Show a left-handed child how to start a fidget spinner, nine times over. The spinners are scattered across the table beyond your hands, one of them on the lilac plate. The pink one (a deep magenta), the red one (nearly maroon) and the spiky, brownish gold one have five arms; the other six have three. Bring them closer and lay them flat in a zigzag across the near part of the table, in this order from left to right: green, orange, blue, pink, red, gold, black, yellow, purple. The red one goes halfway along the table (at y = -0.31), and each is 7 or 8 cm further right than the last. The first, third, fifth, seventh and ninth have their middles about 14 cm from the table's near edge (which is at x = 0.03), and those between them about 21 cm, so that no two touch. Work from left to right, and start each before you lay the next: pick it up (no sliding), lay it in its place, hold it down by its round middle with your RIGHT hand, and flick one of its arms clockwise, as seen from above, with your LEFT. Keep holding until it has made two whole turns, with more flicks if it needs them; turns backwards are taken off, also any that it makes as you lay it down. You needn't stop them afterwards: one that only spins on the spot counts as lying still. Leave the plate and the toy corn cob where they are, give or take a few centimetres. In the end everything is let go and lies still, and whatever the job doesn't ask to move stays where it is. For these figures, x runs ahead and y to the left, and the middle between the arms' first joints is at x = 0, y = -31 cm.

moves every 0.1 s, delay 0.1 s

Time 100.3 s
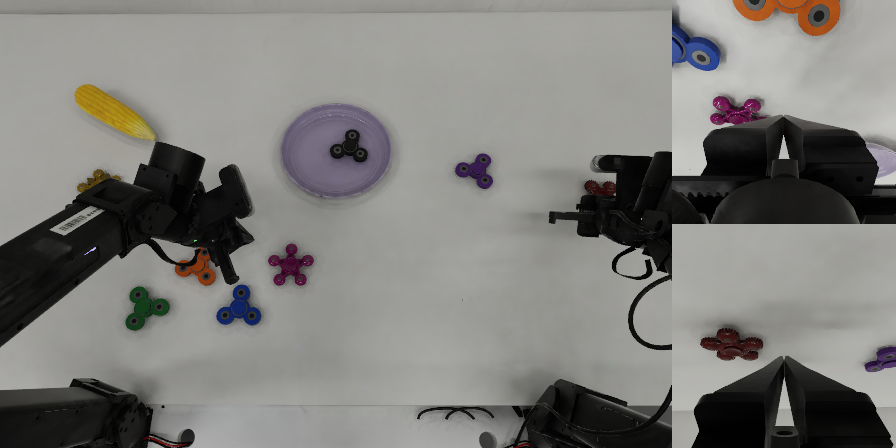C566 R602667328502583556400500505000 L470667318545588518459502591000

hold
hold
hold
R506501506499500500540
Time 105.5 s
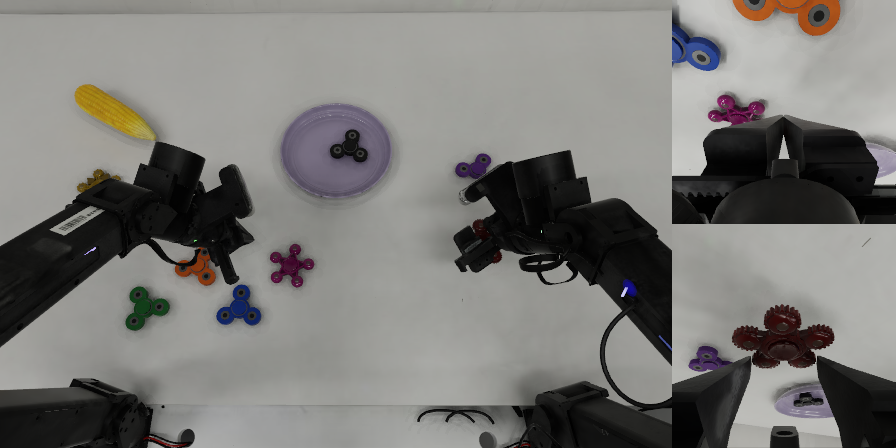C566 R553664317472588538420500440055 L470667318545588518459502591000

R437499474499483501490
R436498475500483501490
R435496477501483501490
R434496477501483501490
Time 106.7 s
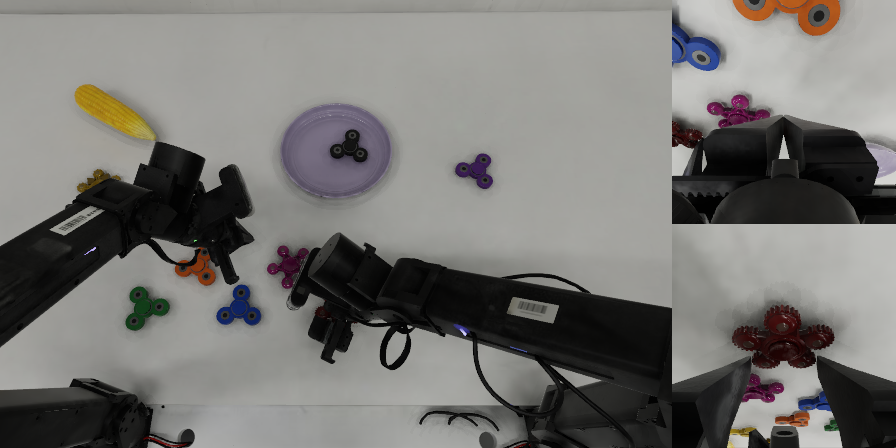C566 R500676293457589516464499407055 L470667318545588518459502591000

R497500503
R499499501
hold
hold
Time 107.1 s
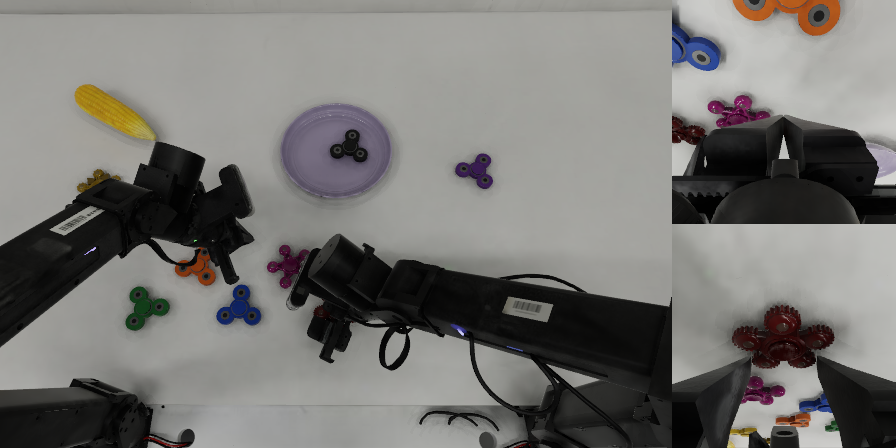C566 R499677294457589517464500407055 L470667318545588518459502591000

hold
hold
R499500501500500500516 L504496494500499499500
R499500501500500500516 L508491488500498498500
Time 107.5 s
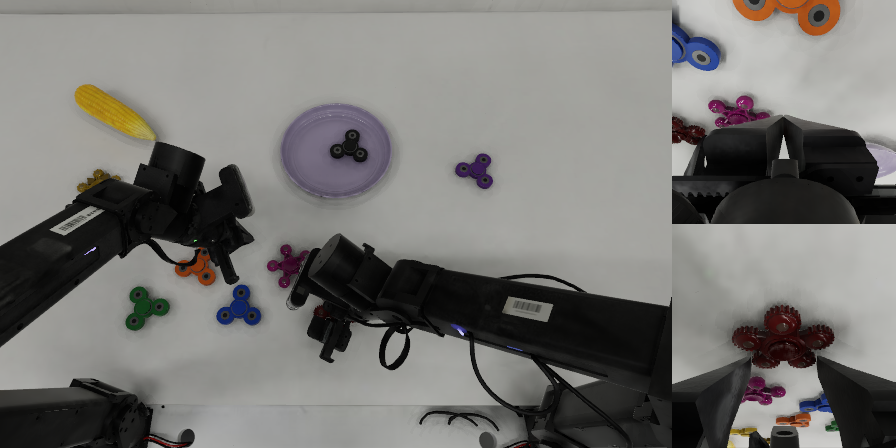C566 R499677294457589517464500407056 L470666318545588518459502591000

R501487500501500503512 L517493471501494497500
R502473499502499505500 L523498458501490497500
R508474496508496519500 L529500450502487495500
R514484493512492532500 L530500451503485494500
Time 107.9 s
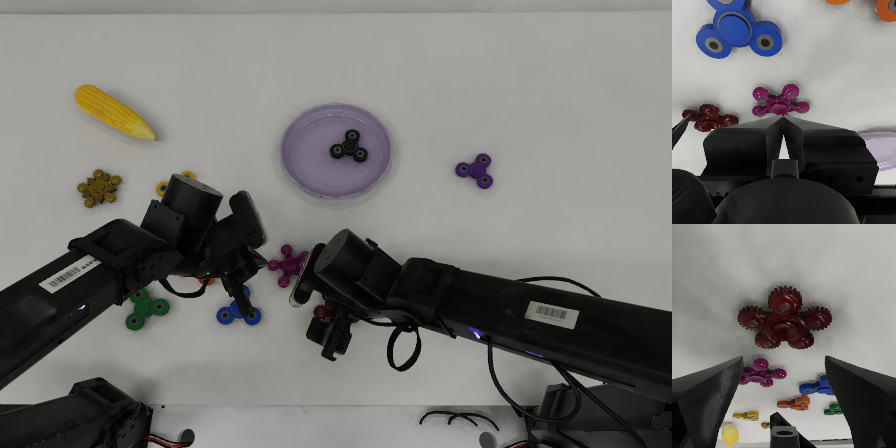C566 R500671294450584519464500407069 L478664305547586522455502589000

R510491495512492531500 L529500454503484494500
R500489498511493527500 L526501459503484494500
R497491500507496516500 L517504474502487496500
R497493501503498507500 L510507487502489497500
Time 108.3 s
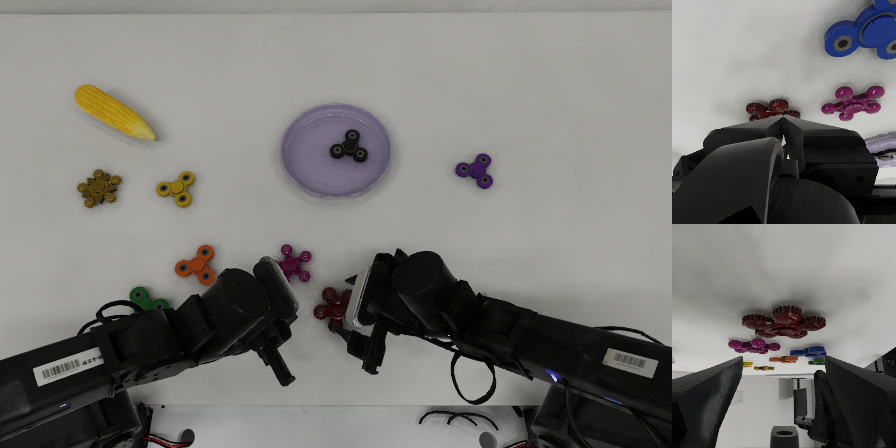C566 R504668292424561523471500404069 L489665286549582530445502584000

R497495501 L504504498502493498500
L501501502501496498500
L500499504502497499500
L500499504
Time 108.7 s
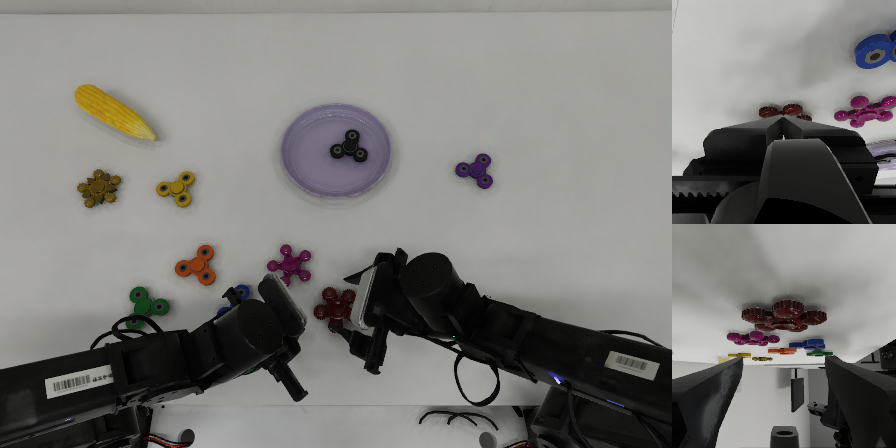C566 R504667292421557523472501404069 L491666283548581533440502580000

L499499504
L500499503
L500500502
hold
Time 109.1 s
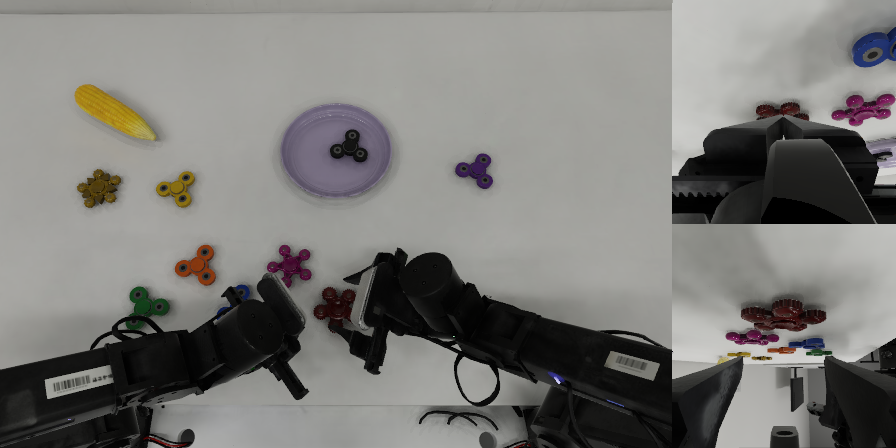C566 R503667292421557523472501404069 L491666284548581535439501579000

hold
hold
hold
hold
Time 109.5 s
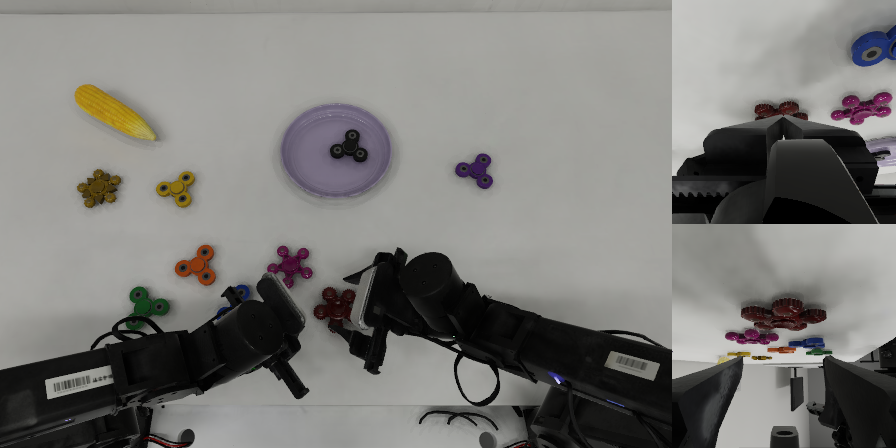C566 R503667292421557523472501404069 L491666284548580536439501579000

hold
hold
hold
hold
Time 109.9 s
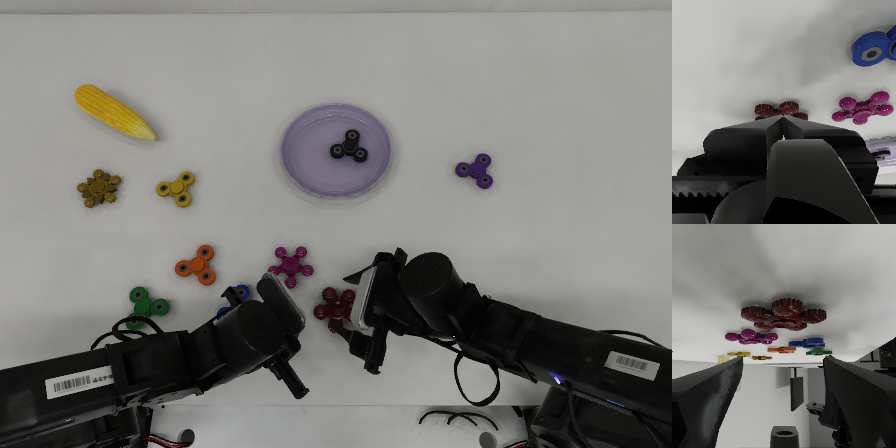C566 R503667292421557523472501404069 L491666284548580536439501579000

hold
hold
hold
hold
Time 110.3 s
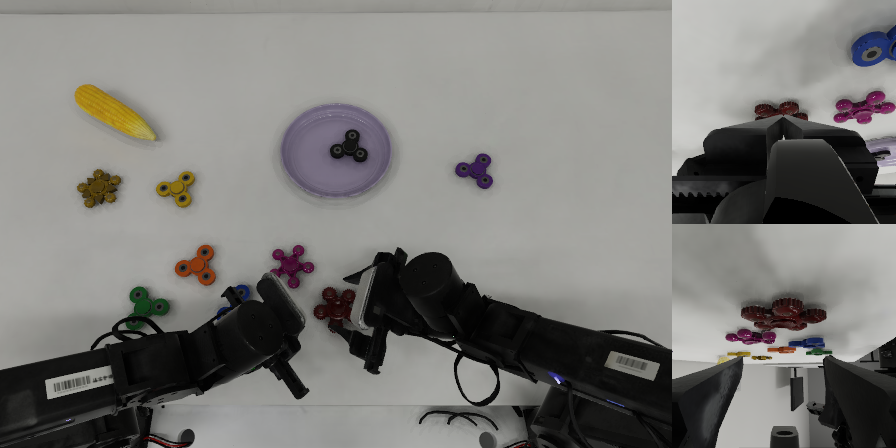C566 R503667292421557523472501404069 L491666284548580536439501579000

hold
hold
hold
hold
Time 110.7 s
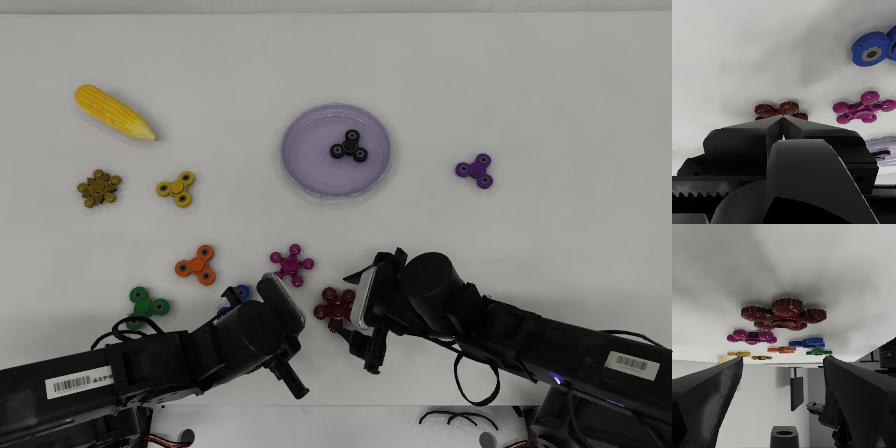C566 R503667292421557523472501404069 L491666284548580536439501579000

hold
hold
hold
hold
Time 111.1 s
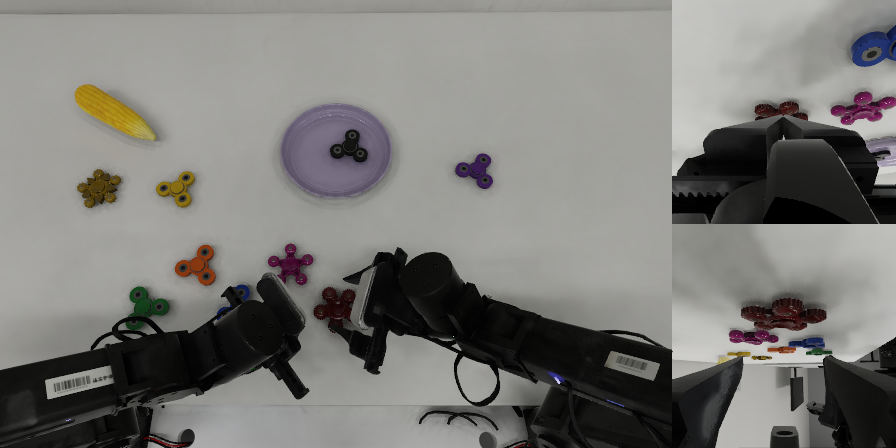C566 R503667292421557523472501404069 L491666284548580536439501579000

hold
hold
hold
hold
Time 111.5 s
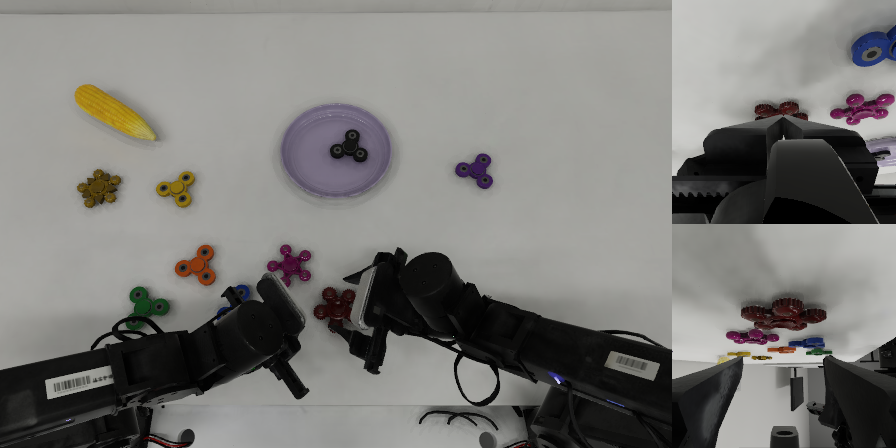C566 R503667292421557523472501404069 L491666284548580536439501579000

hold
hold
hold
hold
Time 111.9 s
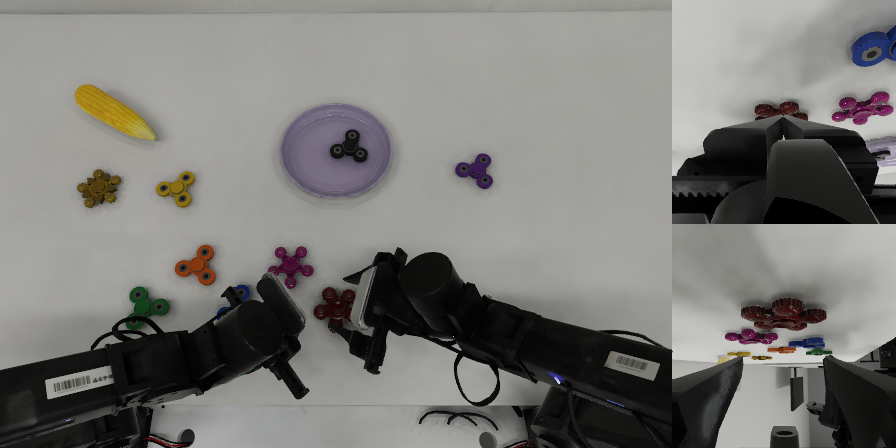C566 R503667292421557523472501404069 L491666284548580536439501579000

hold
hold
hold
hold
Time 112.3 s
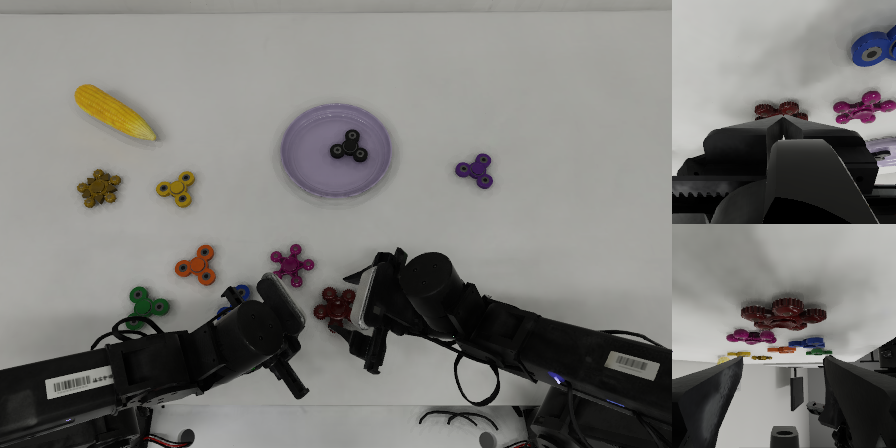C566 R503667292421557523472501404069 L491666284548580536439501579000

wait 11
R500504500500500500460 L510501499
R499508501500500500460 L520501498
R500511500500500500460 L522509498
R501512500500500500463 L519517500
